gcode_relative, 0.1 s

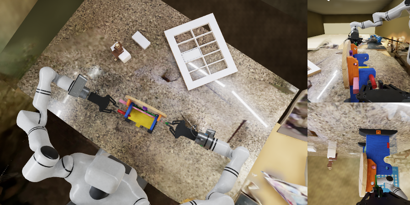R 337 -114 181, -7 98 -21, -99 -8 -6, 7. L 280 145 138, 3 -95 -30, -100 -3 0, 23. Camera 292 -54 1163, 10 5 -99, 48 -88 1

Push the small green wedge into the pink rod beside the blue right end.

T1 G91 G1 X0.0 Y4.3 Z-0.5 A1.2 B0.9 C-0.4 S0.0
